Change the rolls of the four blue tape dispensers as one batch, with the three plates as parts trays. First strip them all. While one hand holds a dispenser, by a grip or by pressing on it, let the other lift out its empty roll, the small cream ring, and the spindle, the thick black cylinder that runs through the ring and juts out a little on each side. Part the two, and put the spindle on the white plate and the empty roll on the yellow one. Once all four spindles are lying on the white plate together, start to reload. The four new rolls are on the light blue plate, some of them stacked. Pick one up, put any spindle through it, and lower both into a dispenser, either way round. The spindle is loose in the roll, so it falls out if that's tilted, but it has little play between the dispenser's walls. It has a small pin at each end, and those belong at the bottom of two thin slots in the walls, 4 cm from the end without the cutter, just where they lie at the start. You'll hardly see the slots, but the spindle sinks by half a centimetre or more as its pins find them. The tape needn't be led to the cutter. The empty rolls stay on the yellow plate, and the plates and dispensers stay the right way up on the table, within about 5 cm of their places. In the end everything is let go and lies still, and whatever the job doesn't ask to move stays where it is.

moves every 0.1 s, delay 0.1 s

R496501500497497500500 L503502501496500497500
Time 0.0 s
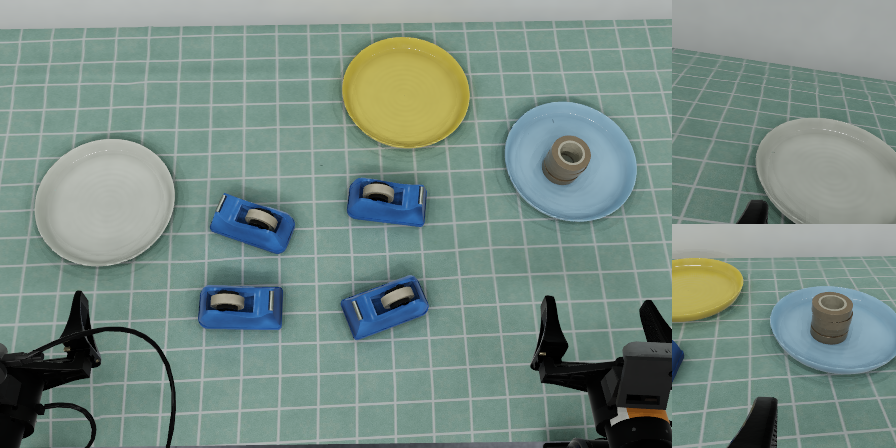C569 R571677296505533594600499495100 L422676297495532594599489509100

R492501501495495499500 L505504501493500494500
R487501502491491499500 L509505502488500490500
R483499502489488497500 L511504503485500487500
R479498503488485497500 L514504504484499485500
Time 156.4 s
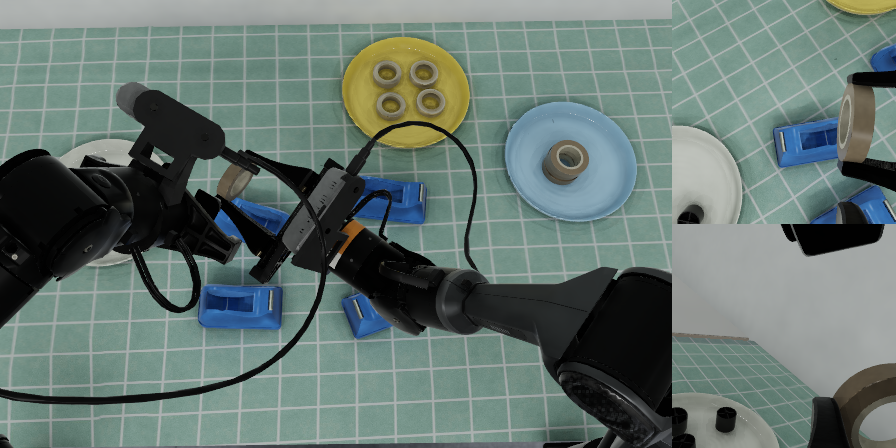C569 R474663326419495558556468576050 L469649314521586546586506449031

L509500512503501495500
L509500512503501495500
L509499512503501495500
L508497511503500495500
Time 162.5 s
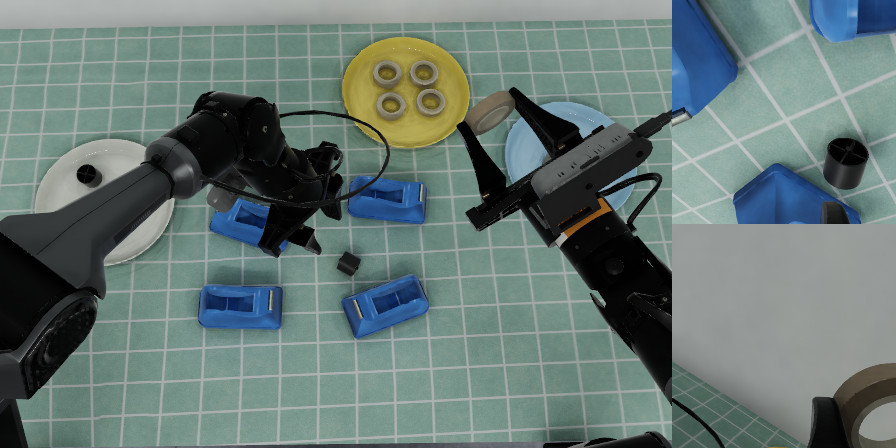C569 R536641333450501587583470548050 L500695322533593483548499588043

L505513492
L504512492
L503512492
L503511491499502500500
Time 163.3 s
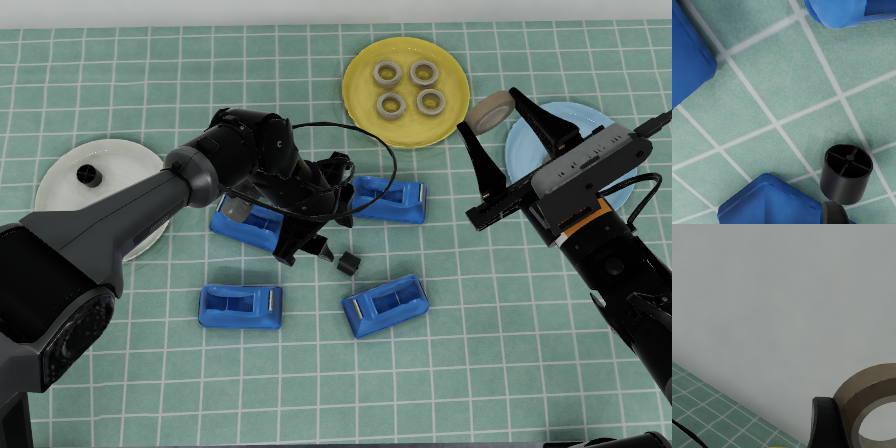C569 R536641333450501587583470548050 L503699322534593484547498588043

L499504492498503501500
L499504493498503501500
L498504493
L499502494
L499502495
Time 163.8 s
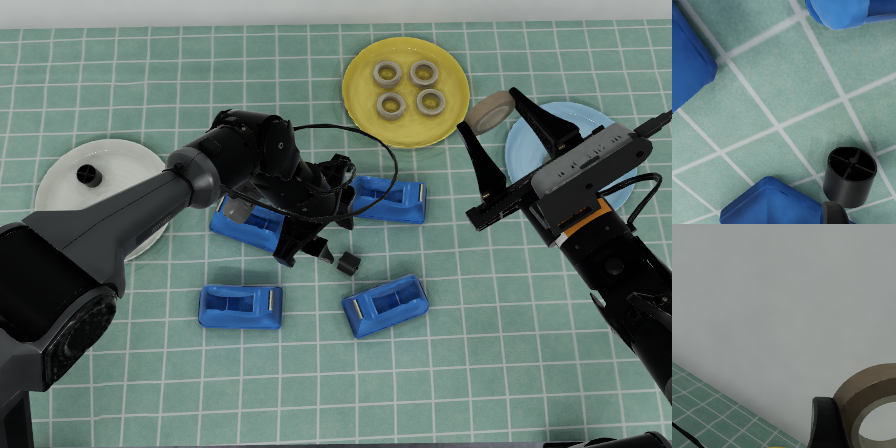C569 R536641333450501587583470548050 L503700321534593483549498587043

L499501496
L499500497
hold
hold
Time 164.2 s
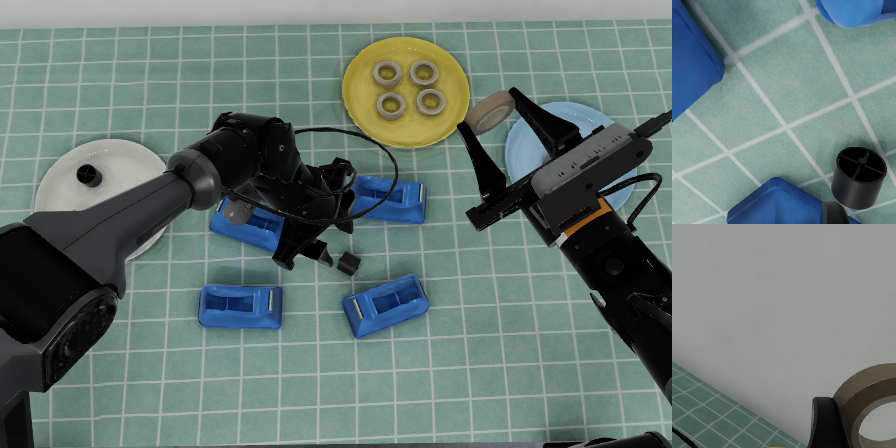C569 R536641333450501587583470548050 L502700320533593482549499587043

hold
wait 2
L503509499
L507519497
L509526496501499500500
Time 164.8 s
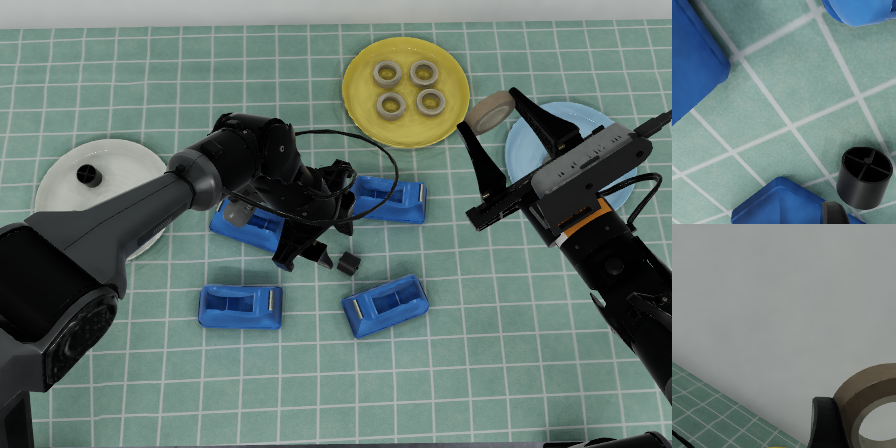C569 R536641333450501587583470548050 L503702319533592480550501587043

L510529497
L509524499
L508519500
L506511502
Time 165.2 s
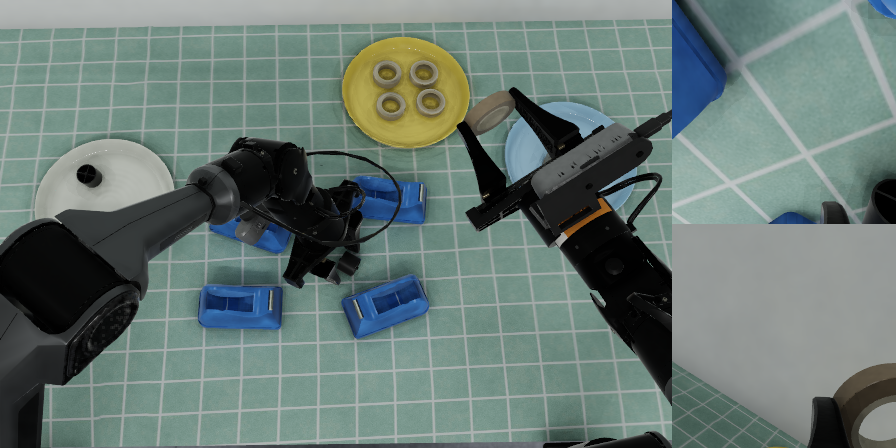C569 R536641333450501587583470548050 L505710317532593481550501587043

L503506502
L502502503501499499488
L501502503501499499488
L501501503501499500494
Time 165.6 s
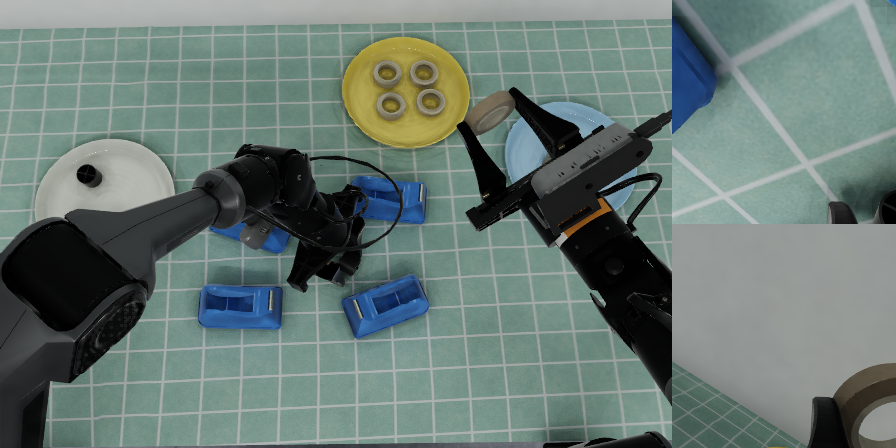C569 R536641333450501587583470548050 L506711317533592481549501587032

L500502503
L500501503
L500501502
L500501502501500500488
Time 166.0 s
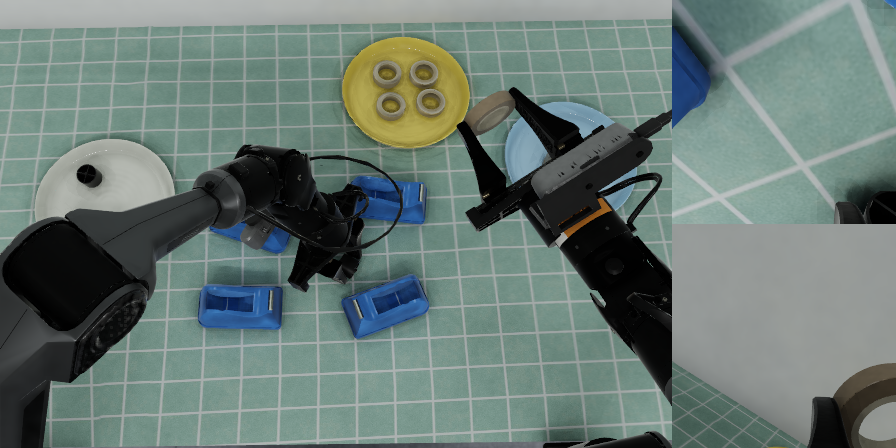C569 R536641333450501587583470548050 L506712317533592481549500587032

L500500501501500500488
L500500501500500500494
L500500501500500500495
L500500500500500500495
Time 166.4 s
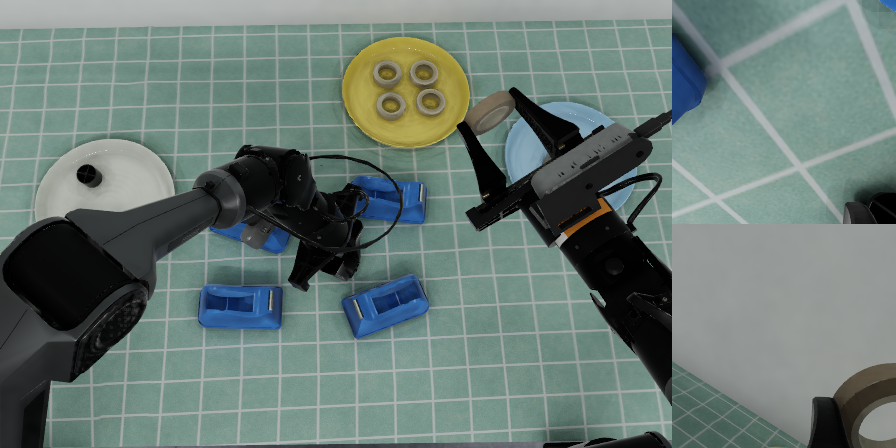C569 R536641333450501587583470548050 L506712317533592482549500587025

L500500500500500500495
L499488500500500500506
L499476499
L498463499502501500500
L499453499504503499500
L494459503511506500500
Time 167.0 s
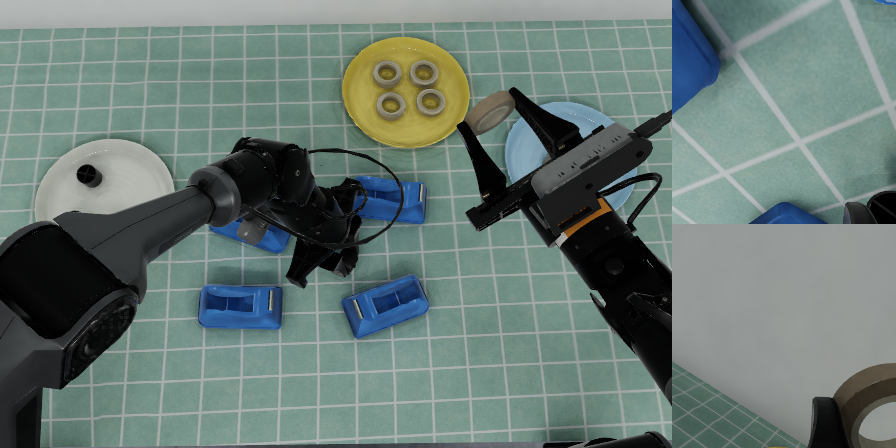C569 R536641333450501587583470548050 L506704318533593484549498587025

L488469506517509500500
L481479509520510501500
L476487511521510503500
L474491512521511504500
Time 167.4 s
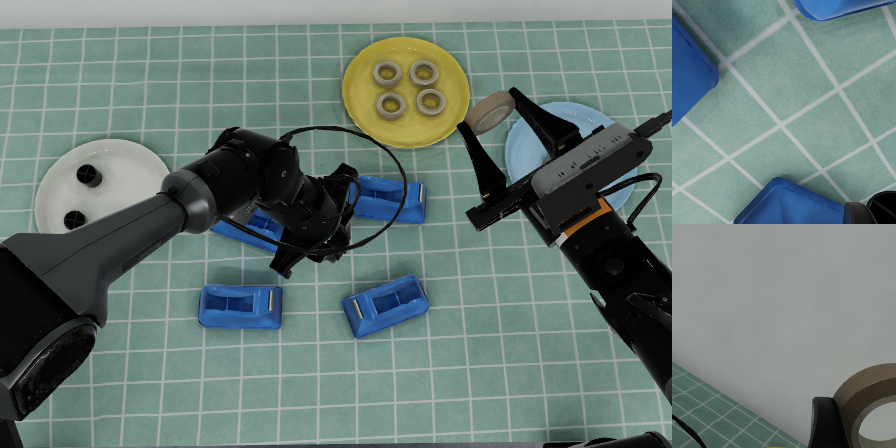C569 R536641333450501587583470548050 L500696320530595498557483580025

L473492513522512504500
L473493513522513504500
L472493514522513505500
L472493515521513505500
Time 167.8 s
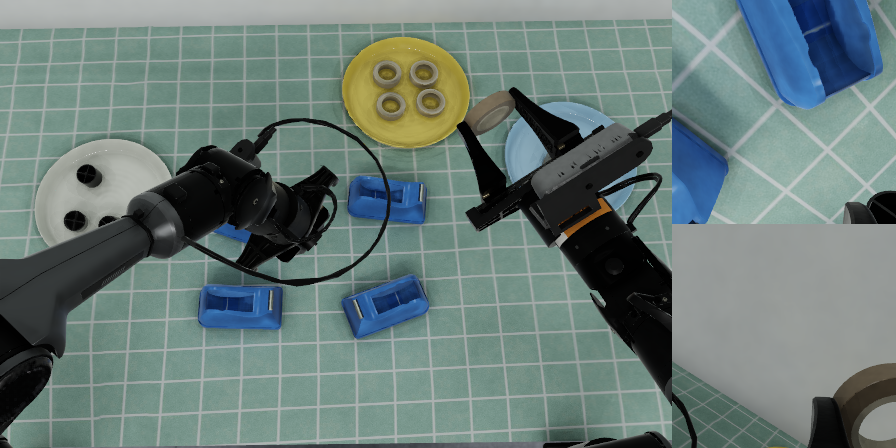C569 R536641333450501587583470548050 L492695323526595516569470566025

L471493516521513506500
L471494516521514507500
L470494516521514507500
L470495516520514507500
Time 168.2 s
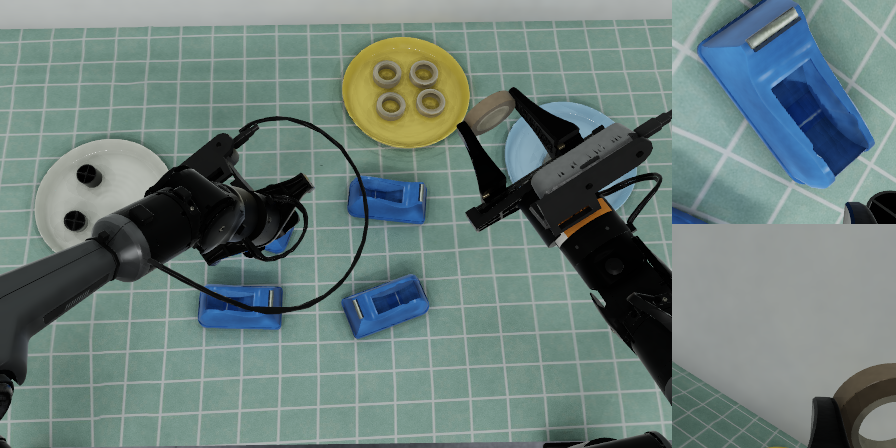C569 R536641333450501587583470548050 L482695327522592533580464547025

L470495516520514508500
L469495516520515508500
L468495516519515509500
L467495517519515510500
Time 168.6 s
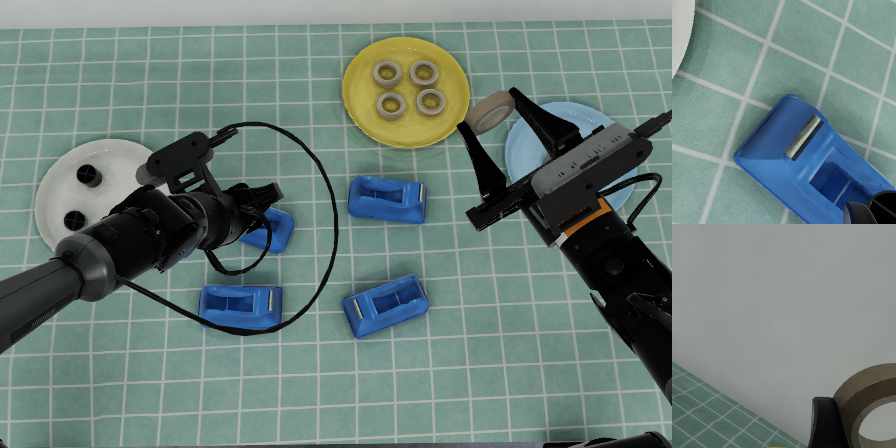C569 R536641333450501587583470548050 L471695331520586547590465527025

L467496517519515510500
L466497517518515511500
L465497518518516511500
L463499518517516512500
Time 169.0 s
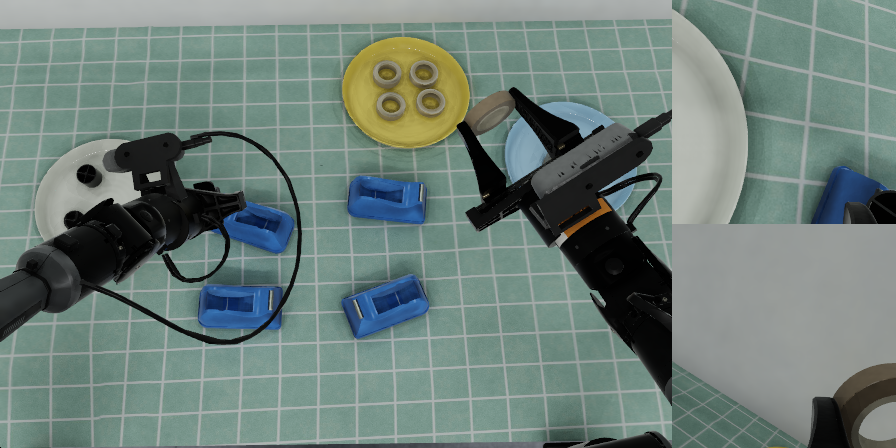C569 R536641333450501587583470548050 L459696336518579559596474506025

L462500518517516512500
L474499512512512508500
L475501512510511508500
L474504512508510508500
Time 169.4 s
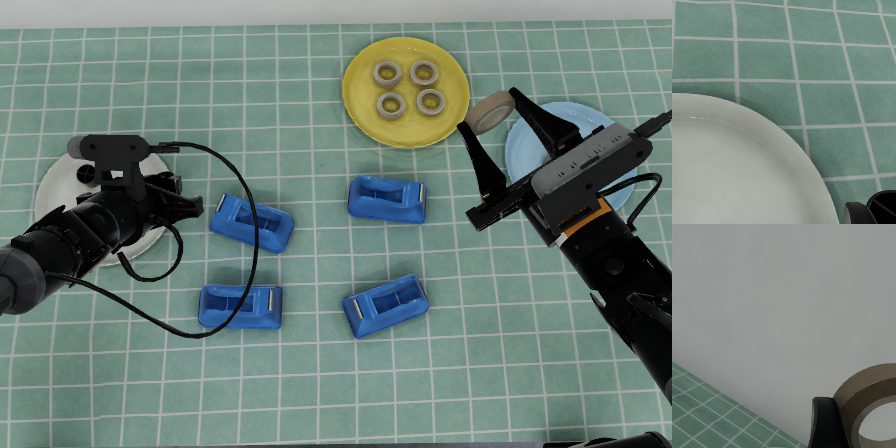C569 R536641333450501587583470548050 L448696341519571567598484489025

L473506512508511509500
L482504507506508506500
L487506505504507504500
L488508505503507503500
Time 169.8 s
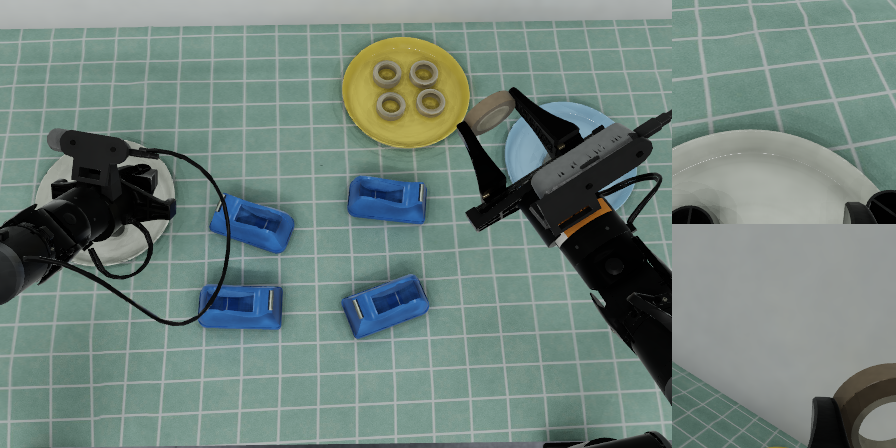C569 R536641333450501587583470548050 L441698344520568570597493478025

L489509505503507503500
L490507504503506503500
L492505504502505502500
L493504503502504502500
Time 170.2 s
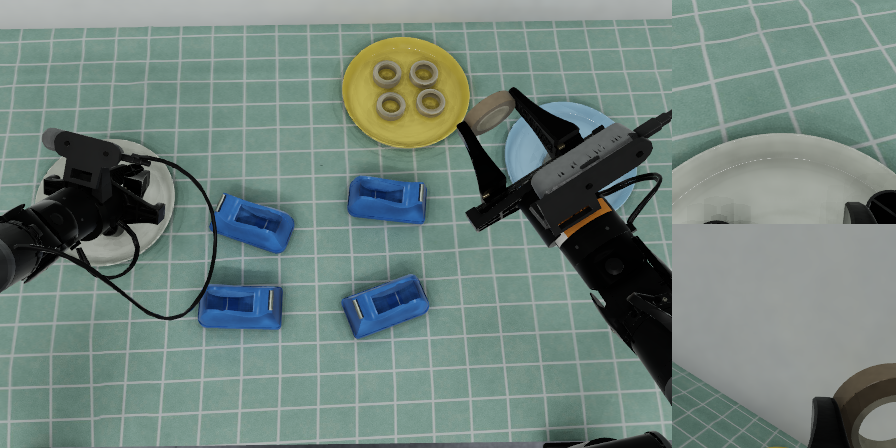C569 R536641333450501587583470548050 L438701345523568570596497472025

L493504504502504501500
L493503505502504501500
L493503505502504502500
L496500505502503501500
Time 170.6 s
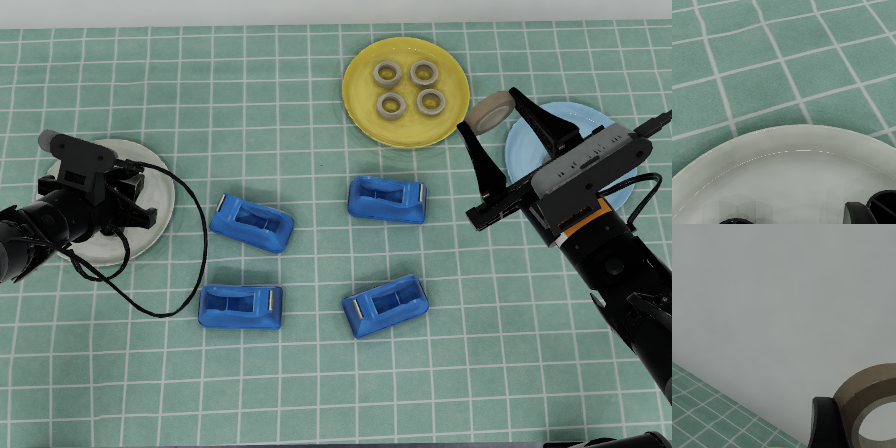C569 R536641333450501587583470548050 L435704345525568569595498468025

L498497505503502501500
L499496505
L499496505
L498496505
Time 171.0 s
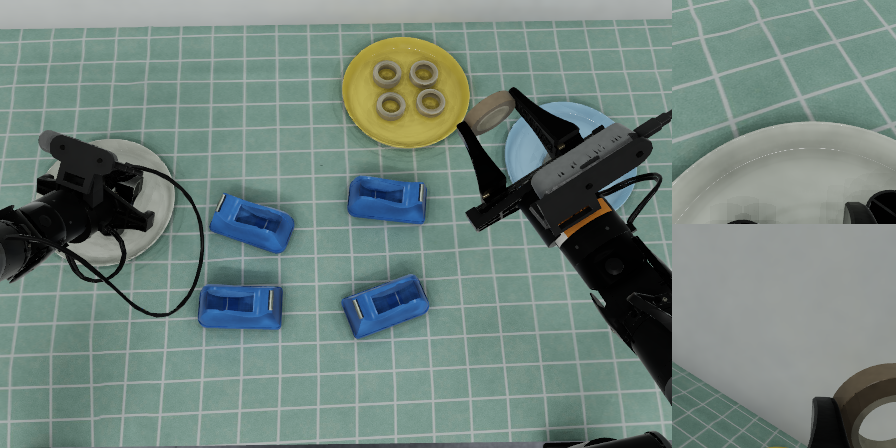C569 R536641333450501587583470548050 L435704345526568569594500465025

L498496505
L499496504
L499497503
L500498502
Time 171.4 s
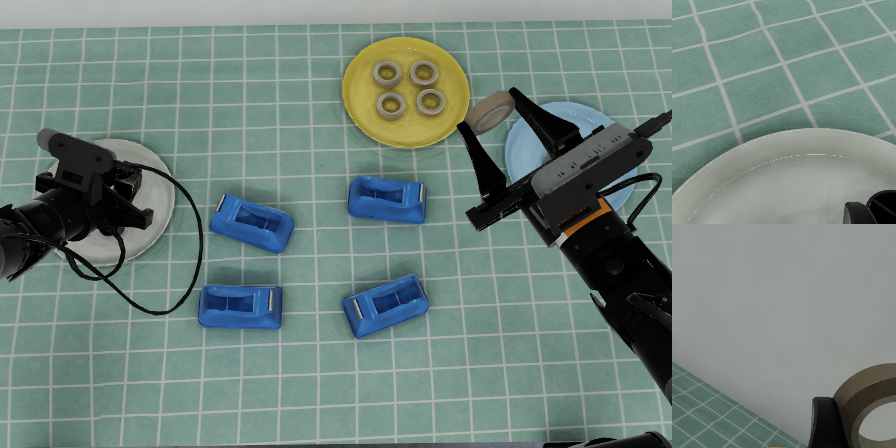C569 R536641333450501587583470548050 L435704346526567570594500466025

hold
hold
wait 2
L500508499
L499515499500499499500
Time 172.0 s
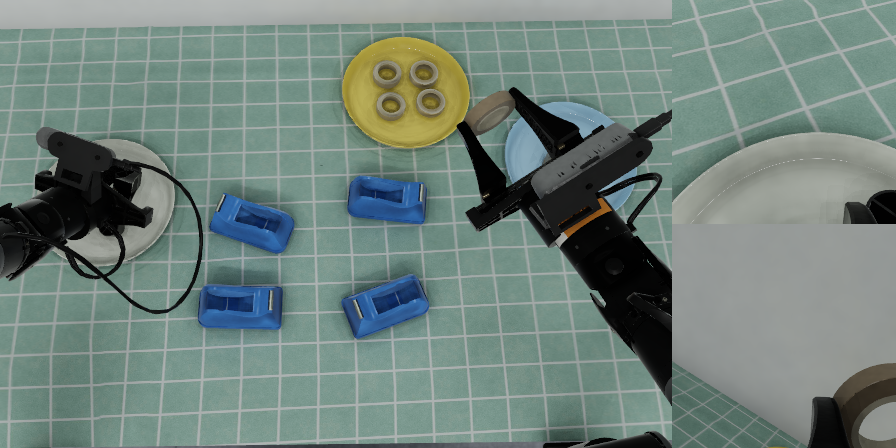C569 R536641333450501587583470548050 L435704346526567570594500466025

L500518498
L501518496
L501513495
L501509495
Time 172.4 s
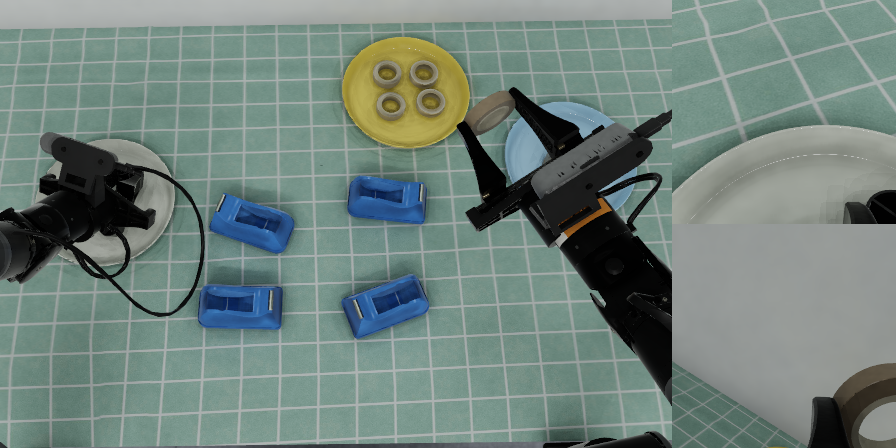C569 R536641333450501587583470548050 L434708347525566571594500467025

R495500494501497500500 L501505495498501500519
R490501488502494500500 L501505494498501500520
R483503477502490501500 L499497490498500500511
R477506468502486501500 L498489486
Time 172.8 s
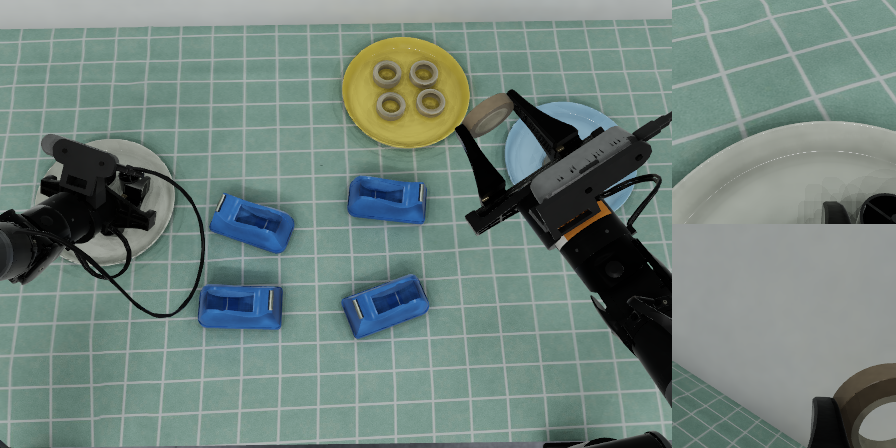C569 R535641331447500585581469550050 L435708347525566571594499467043

R474507463502484501500 L498483486501494497500
R473507461502483501500 L497482487503488495500
R473507462502482501500 L497482486504483492500
R474506463501482501500 L498481485505481491500
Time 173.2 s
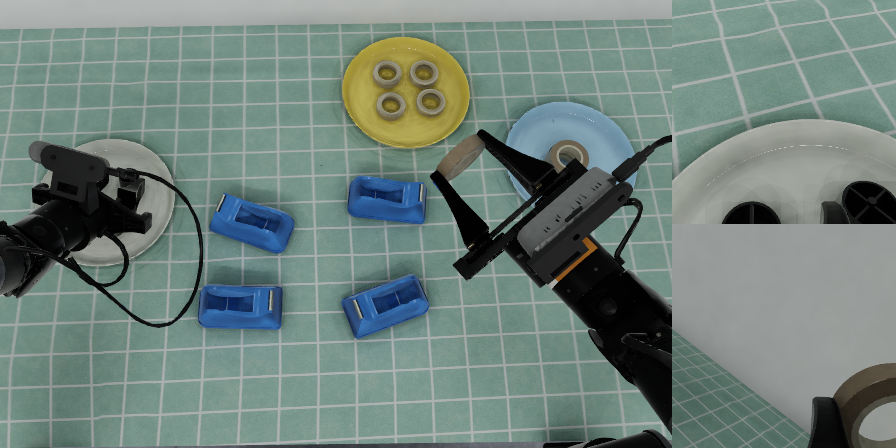C569 R527642319433497574571467562050 L434702343521563575597495477043

R474505464500482501500 L499481483506481491500
R475505466500482501500 L499482481506481492500
R475504469499483501500 L499485478505482492500
R474503471499482501500 L499487477504482493500
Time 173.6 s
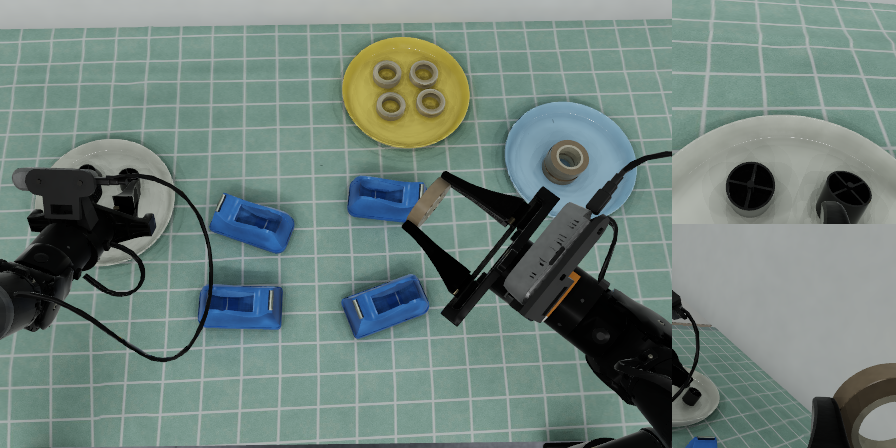C569 R519643309420496560557466574050 L434696338509556582599487498043

R473500477499482501500 L499490475503484493500
R471497482499482501500 L499492475502485493500
R479496490499488501500 L499494474501486493500
R488497495498494501500 L499496473499486493500
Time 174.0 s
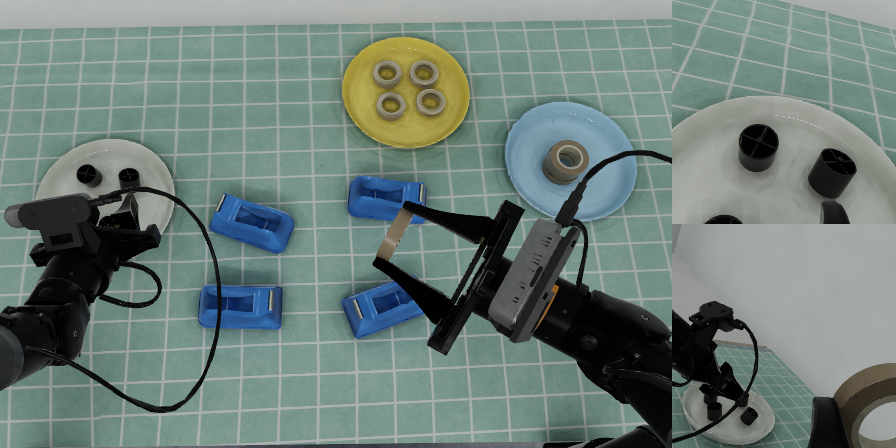C569 R511642302411496545543465583050 L435693330499553585596478515043

R495500498498498500500 L499499472498487493500
R497500499 L499502472496487493500
R498501500 L499506473494487493500
R498501501 L499509474492487493500
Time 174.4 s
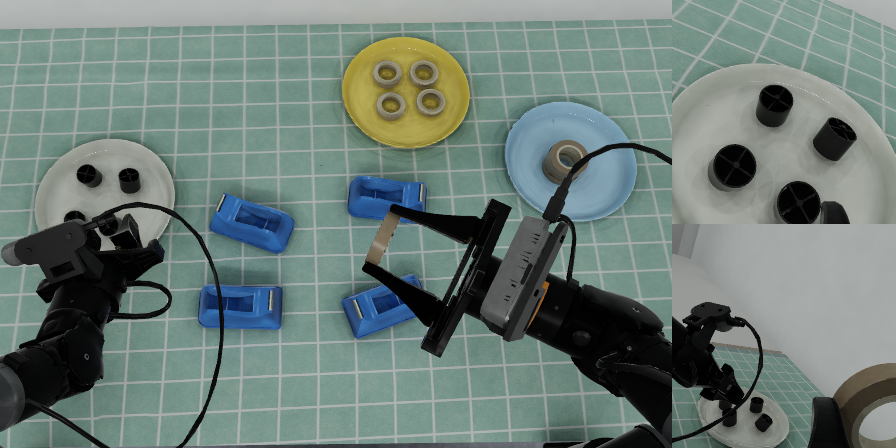C569 R510642302410496543542466584050 L436693321490557581590470532043

L497514478489485495500
L497518483487483497500
L497514497492487499500
L497510508497492500500
